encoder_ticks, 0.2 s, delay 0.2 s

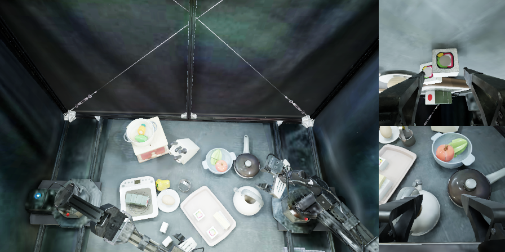R joints -57 -64 72 35 47 -46, 99 -297 137, 26 66 -70, 91 -42 -6, 59. L joints -26 49 -32 11 107 18, -148 69 43, 42 41 -81, -70 71 -1, 54. Camera -222 1 1247, 44 0 -90, 2 -100 2
1395,1320,2872,2445,2581,1519,59,1751,2610,1680,2177,3265,2253,54

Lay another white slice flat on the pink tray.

1395,1320,2872,2445,2581,1519,59,1749,2627,1694,2177,3243,2245,54
